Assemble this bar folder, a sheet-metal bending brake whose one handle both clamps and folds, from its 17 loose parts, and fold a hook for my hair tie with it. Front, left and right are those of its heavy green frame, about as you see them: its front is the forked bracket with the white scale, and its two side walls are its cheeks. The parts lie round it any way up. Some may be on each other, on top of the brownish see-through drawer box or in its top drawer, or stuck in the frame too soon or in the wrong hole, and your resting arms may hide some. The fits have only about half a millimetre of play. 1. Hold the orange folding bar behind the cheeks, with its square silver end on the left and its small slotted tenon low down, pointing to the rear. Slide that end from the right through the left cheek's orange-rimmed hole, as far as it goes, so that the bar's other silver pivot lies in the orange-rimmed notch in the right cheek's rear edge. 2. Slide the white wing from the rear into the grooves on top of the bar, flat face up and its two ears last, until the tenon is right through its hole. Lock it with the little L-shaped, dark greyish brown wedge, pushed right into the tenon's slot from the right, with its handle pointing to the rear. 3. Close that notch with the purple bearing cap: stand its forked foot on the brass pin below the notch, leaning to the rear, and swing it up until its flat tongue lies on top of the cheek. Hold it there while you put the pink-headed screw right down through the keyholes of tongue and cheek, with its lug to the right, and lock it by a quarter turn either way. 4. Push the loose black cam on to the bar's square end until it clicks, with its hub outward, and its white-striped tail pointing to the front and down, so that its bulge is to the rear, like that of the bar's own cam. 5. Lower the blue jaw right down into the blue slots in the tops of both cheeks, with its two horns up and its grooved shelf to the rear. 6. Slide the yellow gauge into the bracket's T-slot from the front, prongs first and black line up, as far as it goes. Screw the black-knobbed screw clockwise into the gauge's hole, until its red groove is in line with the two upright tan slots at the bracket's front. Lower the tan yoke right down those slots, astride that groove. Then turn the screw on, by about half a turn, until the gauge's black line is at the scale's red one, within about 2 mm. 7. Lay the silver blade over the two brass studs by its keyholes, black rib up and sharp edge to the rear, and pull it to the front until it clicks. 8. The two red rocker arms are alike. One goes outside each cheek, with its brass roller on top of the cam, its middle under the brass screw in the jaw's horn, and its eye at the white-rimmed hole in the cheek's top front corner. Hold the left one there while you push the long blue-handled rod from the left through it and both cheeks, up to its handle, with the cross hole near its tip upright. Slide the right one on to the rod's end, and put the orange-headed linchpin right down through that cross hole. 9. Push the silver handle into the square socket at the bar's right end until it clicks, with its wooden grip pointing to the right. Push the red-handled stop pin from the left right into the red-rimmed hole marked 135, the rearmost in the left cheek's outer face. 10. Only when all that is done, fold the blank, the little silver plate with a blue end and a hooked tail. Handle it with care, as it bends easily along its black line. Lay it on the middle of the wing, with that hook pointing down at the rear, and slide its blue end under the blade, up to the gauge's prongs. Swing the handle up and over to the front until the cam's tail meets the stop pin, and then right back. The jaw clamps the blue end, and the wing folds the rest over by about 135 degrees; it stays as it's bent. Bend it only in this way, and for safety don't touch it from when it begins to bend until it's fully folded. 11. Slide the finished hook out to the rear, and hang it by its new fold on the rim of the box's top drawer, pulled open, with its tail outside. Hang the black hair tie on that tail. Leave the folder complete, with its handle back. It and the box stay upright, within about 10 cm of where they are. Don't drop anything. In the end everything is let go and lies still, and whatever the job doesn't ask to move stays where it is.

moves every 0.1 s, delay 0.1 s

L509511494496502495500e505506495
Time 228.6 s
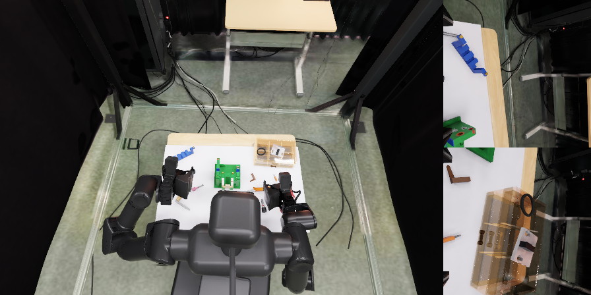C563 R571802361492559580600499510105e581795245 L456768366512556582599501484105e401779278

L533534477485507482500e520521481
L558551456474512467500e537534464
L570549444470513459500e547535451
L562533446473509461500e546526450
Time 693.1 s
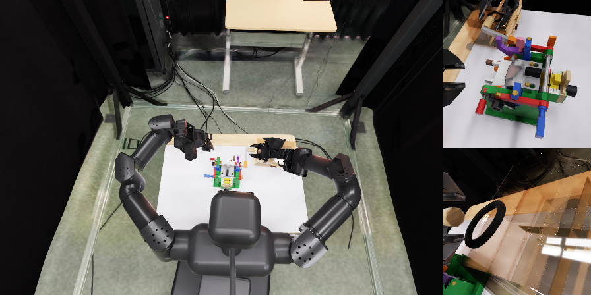C563 R544804402432561540494550414037e619718322 L490785393559581497420558489016e412738334

R514489492
R517488491500503501500
R518489490499506502500
R520492487497511503517
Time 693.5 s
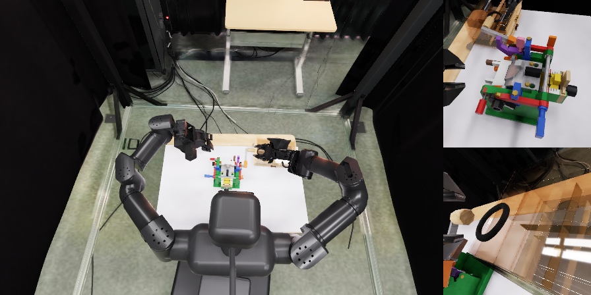C563 R551800398433561542490549413037e625715315 L490785393559581497420558489016e412738334

R521494485496516505517
R520496482496517505512
R519499481496517505500
R517499482496517505500
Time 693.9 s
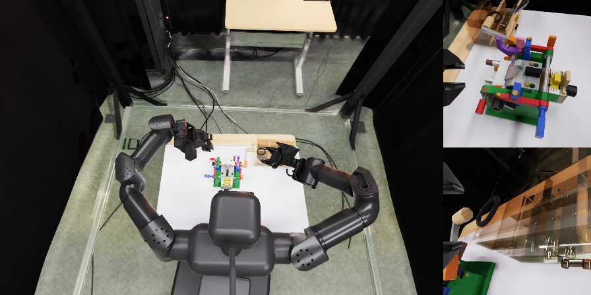C563 R558798393439559553470544416053e632715306 L490785393559581497420558489016e412738334

R516501483495517506500
R514502484495517506500
R514504485495517505500
R513505486496516505500
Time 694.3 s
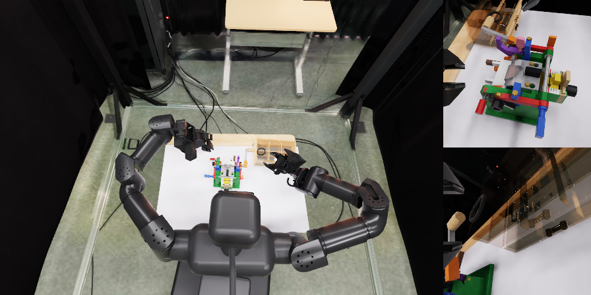C563 R566799386451559564443534425053e637718295 L490785393559581497420558489016e412738334

R513505488496517505500
R512506489495517505500
R510506489495516505500
R510507491495517505500
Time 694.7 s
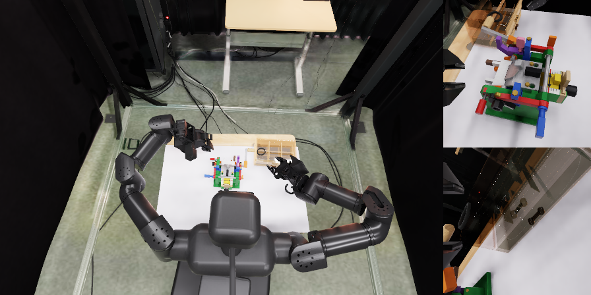C563 R571801382464560572424526440053e639720290 L490785393559581497420558489016e412738334

R509508492495517505500
R507508494496517505500
R506508496496516505500
R502506497497509503500
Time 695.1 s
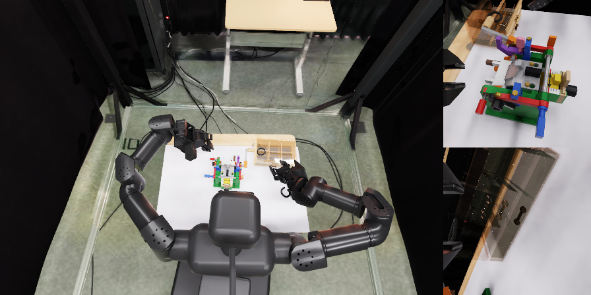C563 R575804380479562575409516461053e639721290 L490785393559581497420558489016e412738334

R501505498497508503500
R503505499496512504500
R502505498497510503500
R501505499497511503500
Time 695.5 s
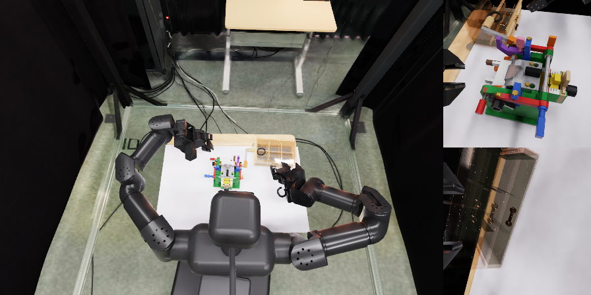C563 R577805380486564575405512472053e639722292 L490785393559581497420558489016e412738334

R502506499496515505500
R500505500496516505500
R499505499495516505500
R497503499495514505500
